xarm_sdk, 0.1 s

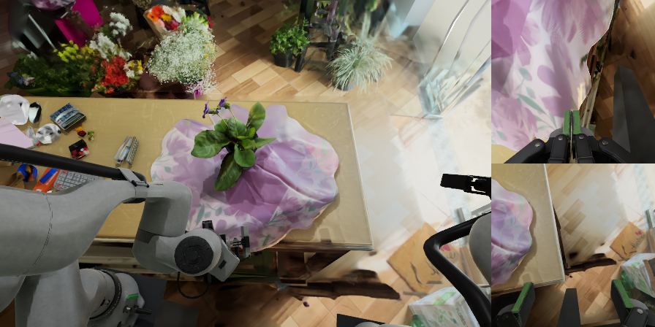R 351 -442 411, 49 -1 -87, 0 -100 1, 85. L 196 119 109, 29 7 -95, -91 -29 -30, 0. Camera 11 -18 976, 47 9 -88, 18 -98 0
right.set_servo_cartesian([351.2, -441.7, 410.9, 179.4, -29.1, 0.1])
right.set_gripper_position(845)
left.set_servo_cartesian([196.3, 118.7, 109.1, -162.6, -1.2, -72.6])
left.set_gripper_position(4)

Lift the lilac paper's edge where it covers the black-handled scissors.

left.set_servo_cartesian([168.2, 85.9, 90.3, -150.1, -0.3, -76.9])
